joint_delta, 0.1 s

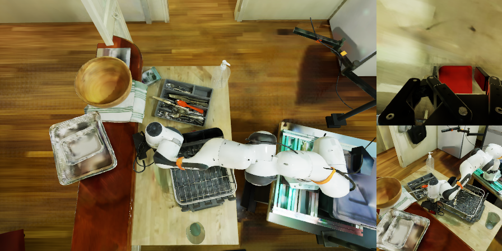R joints 15 64 -21 -55 27 123 140, 811 73 13, 12 9 -99, 54 -84 -1, 59. Camera 565 249 1239, 7 -28 -96, -97 -26 0

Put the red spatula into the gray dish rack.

R515477497454501525491508
